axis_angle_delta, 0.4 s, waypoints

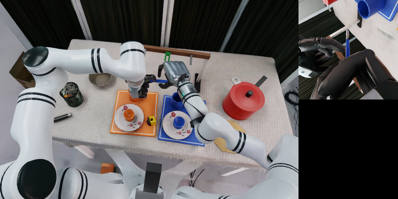R 432 22 199, -3 73 -69, 93 27 24, 27, tips -22 100 115, -40 122 135, -37 79 86, -44 88 62, -63 86 55. L 427 44 202, 69 -64 -34, 11 55 -83, 7, tips 3 96 106, 24 107 136, 24 83 82, 40 84 70, 57 81 61. Camera 5 1 834, 47 7 -88, 15 -99 0

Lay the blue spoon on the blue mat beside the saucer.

right position: 0.0 0.7 -0.7; rotation: -0.86 0.50 0.03 0.4; gripper: 2.6; index: 0.0 0.0 0.0
left position: 0.0 0.0 0.0; rotation: 0.40 0.57 -0.72 0.1; gripper: 0.0; thumb: 0.0 0.0 0.0; middle: 0.0 0.0 0.0
